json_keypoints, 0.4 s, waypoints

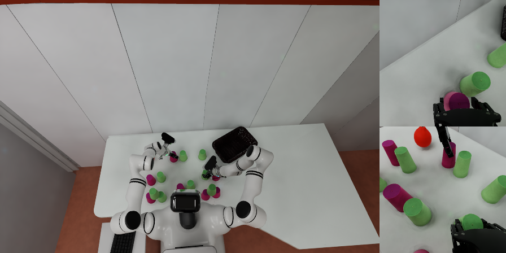R 351 -125 74, 32 38 -87, 76 -64 0, 46. L 497 93 76, 30 -25 -92, -64 -77 0, 61. Camera -153 -14 1431, 54 -2 -84, -6 -100 -2
{"right": {"points": [311.9, -170.4, 178.0, 325.6, -103.6, 73.9, 375.8, -146.0, 74.1]}, "left": {"points": [461.3, 123.2, 186.4, 470.9, 62.0, 75.8, 523.3, 124.3, 75.9]}}

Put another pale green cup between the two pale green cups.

{"right": {"points": [327.0, -154.3, 210.7, 343.3, -90.3, 106.6, 386.5, -126.1, 106.5]}, "left": {"points": [449.9, 133.4, 217.3, 459.8, 72.1, 106.8, 512.2, 134.6, 107.0]}}
